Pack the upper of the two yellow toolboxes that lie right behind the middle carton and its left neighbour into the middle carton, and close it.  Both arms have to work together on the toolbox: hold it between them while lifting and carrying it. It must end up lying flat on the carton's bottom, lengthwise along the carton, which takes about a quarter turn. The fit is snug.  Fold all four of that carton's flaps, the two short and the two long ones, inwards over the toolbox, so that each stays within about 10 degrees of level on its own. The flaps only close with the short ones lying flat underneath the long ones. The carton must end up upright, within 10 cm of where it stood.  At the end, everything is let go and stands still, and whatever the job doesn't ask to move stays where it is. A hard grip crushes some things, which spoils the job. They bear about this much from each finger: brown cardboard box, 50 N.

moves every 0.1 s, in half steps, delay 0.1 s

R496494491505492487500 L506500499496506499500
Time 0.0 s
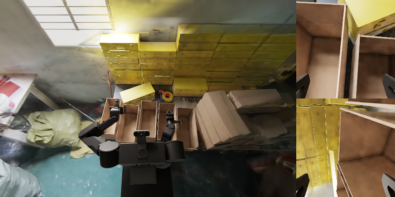C557 R544777387501536593504593464100e531804288 L427778402498582557600502501099e369753335

R487488485510480476500 L512496503494514499500
R488496473509476469500 L511494505495516497495
R490490471511478468500e585492435 L508488510497514497495e485460511
R484488472513478472500e582486439 L504488509496512499494e482452514
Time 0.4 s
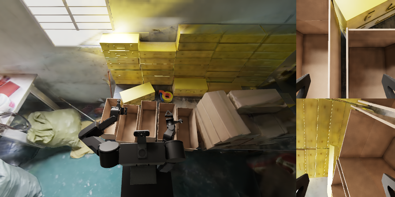C557 R543776385497530595522593472100e538804281 L432780400506585552599499490096e369753335

R486486472513476468500 L497484512499514504500
R486490470513476470500 L506490508496514499500
R486492470513476472500 L505494505494514501500
R489494469513476472500 L504488509496512499495e490462510
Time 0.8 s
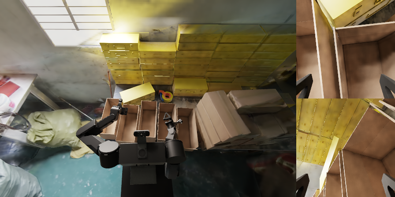C557 R541773381488522597545588486100e552801270 L435780400512588546598498478092e367747337

R489494469513478472500 L504484511496512499495e489454514
R493498470513478472500 L500486508497514503494
R494498472513478472500 L505494503494514501500
R498504473511476472500e558464462 L508498502494514501495
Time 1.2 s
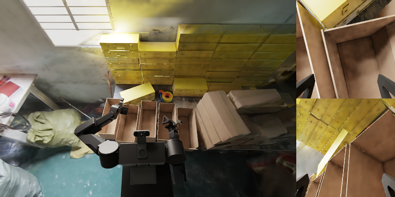C557 R539770375476513596563578505100e564795261 L437778399518590540594496467085e366742339

R500504475511476472500e557462468 L507492504496512501500e497466514
R505504477508476475500 L510492502494512501495e498462516
R505502477508474475500 L505488503497514503500
R507498479505472477500 L508494502493514503495
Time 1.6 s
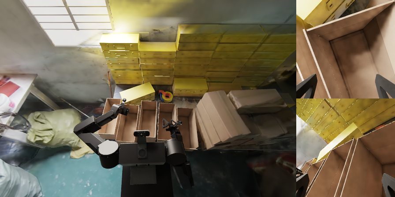C557 R538768371462510592573563524100e576788256 L441779398522592533590494457078e366738341

R506498481501470480500 L509496496491514502500
R509494488496468481500 L515492499494514501495e502468517
R510492492489466483500 L517492498496514501500e502462519
R510488502483468486500 L513490497497516503494
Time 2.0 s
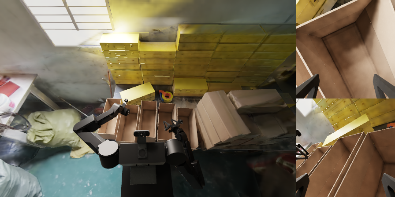C557 R538766367444515582574555540100e591778258 L444779395524594524585491448072e366735342

R510480510480472489500e570462563 L516494491493516503500
R506474520477476493500e559470575 L517496489493514503494
R503478523473480494500 L523492491494514501500e509468523
R498480526473482492500 L528492486494516501494e513462525
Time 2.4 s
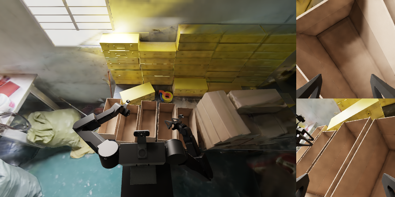C557 R540764369432532566568559543100e604771270 L446779391524596516579490440065e367732344

R494484525469484491500 L521490488497518505500
R487488528468486487500 L528494478493518503492
R484488533471486483500 L531496472491518502495
R474492535474484480500 L531494470493518503492e517466526
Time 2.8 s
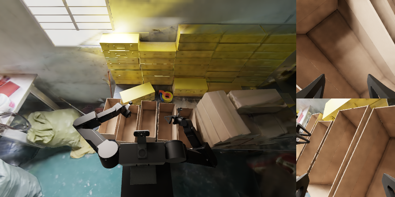C557 R539762374429550550569563534100e613764289 L449780387523597507573488433056e369727348

R471500536477486474500 L533490464495518503495e518458529
R465506537482484469500 L531488464497520505490
R462510541487484468500 L536492459493520503494
R454516541489484469500 L539496456493520503490e530472531
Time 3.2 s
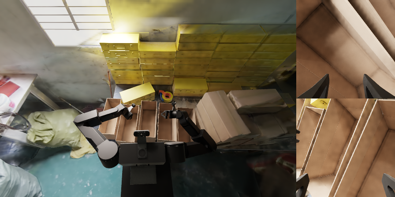C557 R534762381437570534578555531100e614756315 L454780380520598500566486426044e372723352

R444520538491482469500 L540492458495520503494e533462536
R435526534493478470500e461452618 L539488464499522506489
R439526535497478469500e460442610 L544492459495520505493
R449528535499478467500 L545496457493520505489e548470542
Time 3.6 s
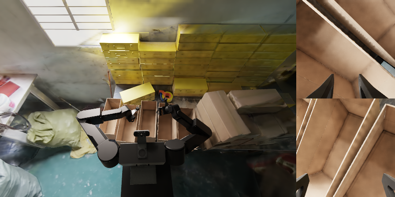C557 R525766389452584524585537538100e608748337 L460780372516598492558484420031e378719358

R441532534498476471500 L546492459495522503493e552458543
R438534531497472470500e438456590 L542486471499520506489
R441528536498474471500e439442587 L547492464495520505493
R468514525498484481500 L532496475497514503500e545468529
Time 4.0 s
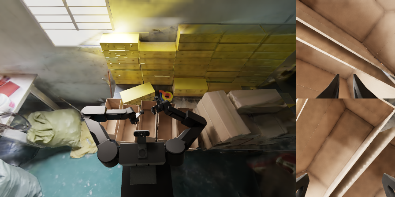C557 R515772396468593518583519552100e599740354 L468779365511598486549482415016e386714365

R467518517497484487500 L529494480498512502494e545458527
R470526514496482483500e462462542 L523488489501512506494
R461520520498482483500e452448550 L533492483499512504500
R474502515498488489500 L522496486498508502500
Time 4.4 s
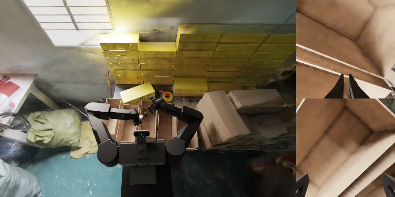C557 R509775400477596514579510561100e592733362 L473779361507598482543481412007e394710370

R481508510497492493500 L514496491498506502493e530466513
R481516504495490493500e474466525 L516496493500506502493e534458514
R474514504496488491500e467454529 L518492502505508505500
R481502510500488490500 L517492498
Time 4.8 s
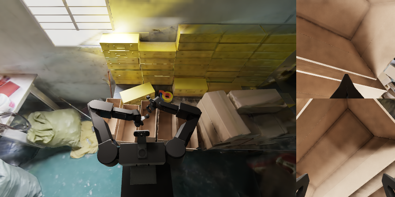C557 R506777402481597512575507566100e587727367 L476779358505598480540480410000e400706372

R482504508497490493500 L515496495498504502500
R483512502495492493500e473468520 L515496497e527474508
R481508504497492493500e470458522 L516496500500504502500e531470509
R486498507502492492500 L511492507503506503500
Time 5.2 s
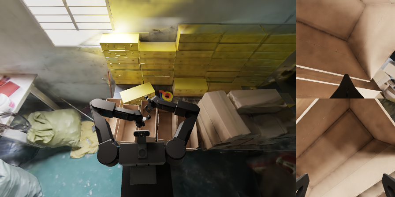C557 R504778404485598510572504570100e583721371 L478779356503597478538478410000e404705374

R487502501 L509494506
R493506494 L505496505
R493504494 L505496505
R493504494 L505496505
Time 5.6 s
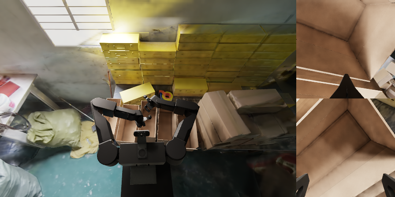C557 R503778405487598511571501571100e581718372 L479779356502598479536479409000e406703374

R493504494 L505496505
R493502494 L503496505
R495500497 L502498502
hold
hold
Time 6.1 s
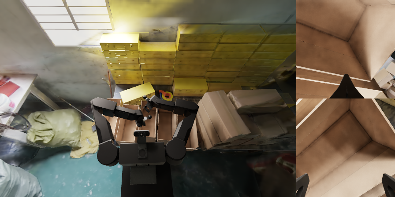C557 R502778405487599511570502571100e580718372 L479778357502598479536480409000e406702374

hold
R502522500 L500522502
R506544501 L500542502
R516554500 L492552498
R525558498e510514494 L486554489
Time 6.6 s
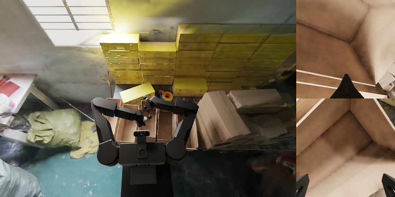C557 R502782405486598510569503572100e580719372 L479782358502598481536481409000e407703375

R536538506e519500490 L477542484
R547524511 L471530485
R542508514 L476516488
R533504510500506500500 L485512486
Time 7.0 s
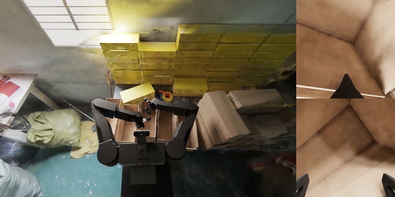C557 R505788405486599510568502573100e581721372 L476787358502598481536481409000e406706375

R512504519 L503510460
R505504534e488490508 L512512437
R501504548500506498500e479490512 L521514410494504499500
R496500552 L527516401494508499500
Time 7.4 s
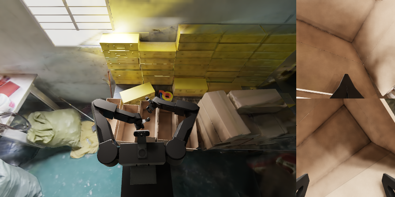C557 R507789409486599509569503572100e581720372 L476789353502598482540483410000e407708375

R494502544 L520516412495508497500
R500504545 L515518415494506499500
R501502548 L516520413494504499500
R499500539 L515516424493508496500e542562505
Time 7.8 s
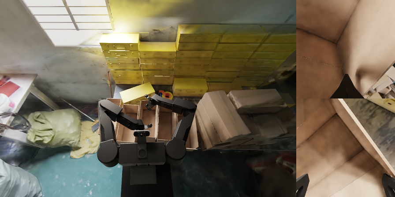C557 R506791417487599509569502572100e577719374 L480791341501598482540483410000e416715378

R500496525 L512516423493508496500e540566503
R502496511 L511520425
R500468502 L514480446495508497500
R499442496 L506440481494508499500
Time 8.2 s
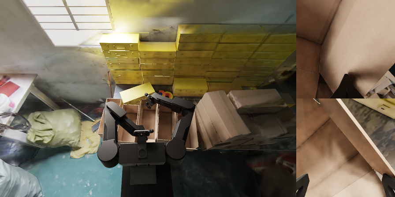C557 R506791420488599509570502571100e575719375 L483794330501598481538482409000e425723379

R497420495 L505414524
R498418491 L506410538503498495500
R506452493e514462493 L501446523501498494500
R513480497e514478493 L502480509501498494500
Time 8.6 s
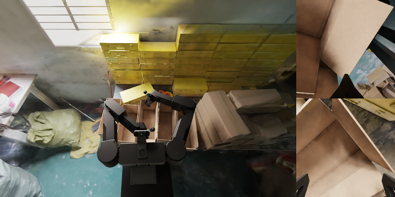C557 R503778419487599509569502572100e575713375 L485781332500598479537480409000e424716380

R520498501 L495498497
R517504498 L495500497
R517504498 L495500497
R517504498 L495500497
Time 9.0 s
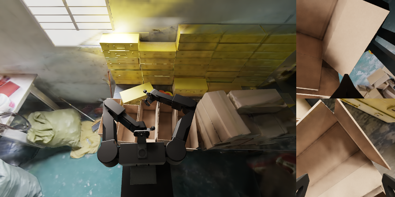C557 R503776419486599510569502572100e575710375 L485779332501598480537481409000e423714380

R513502499 L497500497
R504502499
R500502498
hold
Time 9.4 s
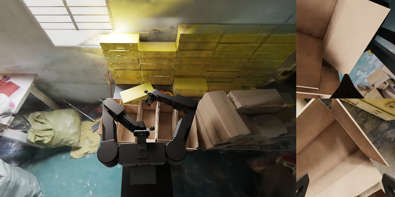C557 R505776419486599510570502572100e576710374 L484779332501598479537480409000e420714379

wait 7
R501502513501502504500 L488498526497492497500
R503504523503502507500 L475498554493482496500
R508506535505506507500 L466500578492470498500
R509500531505506505500 L482500560494478501500
R507498530505506507500 L485500558494480499500
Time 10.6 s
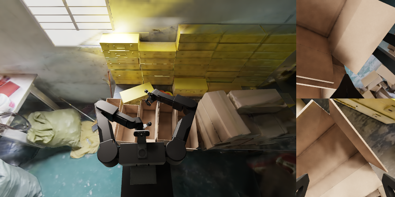C557 R505778422483598511570504572100e577712374 L479778340507597475544475414000e407714375

R507500532505506507500 L479498563493478496500
R510502537505508507500 L467500583491468496500e428486467
R508500528503506505500 L478502561494478499500e456484478
R505500530505506507500 L479500565498480500500
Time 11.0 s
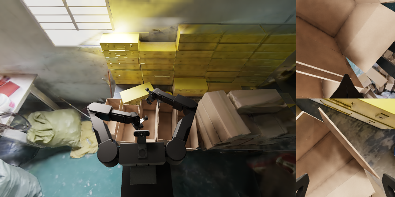C557 R506778426479597514571505570100e577713374 L475778350513594470554468422000e395713370

R504500536506506508500 L476496568497478495500
R507502541505506507500 L466496587495470495500
R505500530503504505500 L477496564497478497500
R501498531505506505500 L480498561497480497500
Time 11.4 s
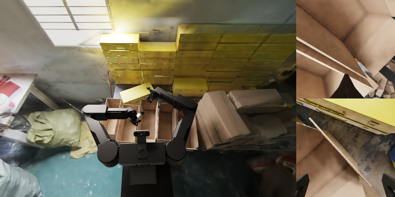C557 R507779431475595517573507568100e577714374 L471778361520593470562464430000e387713365

R495500532506504508500 L476498562493478494500e475492482
R496502536506506510500 L465500582494470492500e467494476
R498500528503504505500 L473502564498478498500
R494498527503502505500 L476498560499478496500
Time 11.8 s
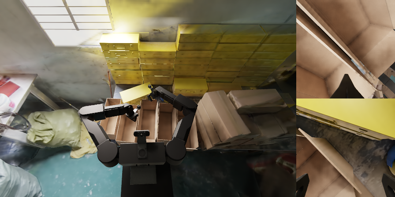C557 R508779436471593521575508566100e577716374 L466778371528591469569458440000e382712362

R489496532505504507500 L475496564497478493500
R485500538506504510500 L463498582495470493500
R482502525503502507500 L472502559497478495500
R482502525503502505500 L473500557497480495500
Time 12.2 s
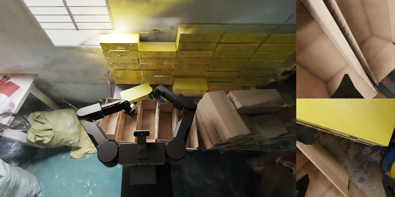C557 R509780442468591525576509564100e577717374 L461777382536589472574455451000e379713359

R481496530505502507500 L471498563497478493500
R480498534506504510500 L461500581498470491500
R482500525505502507500 L470500559497478493500
R482502523503502507500 L471502557499480496500e494520492
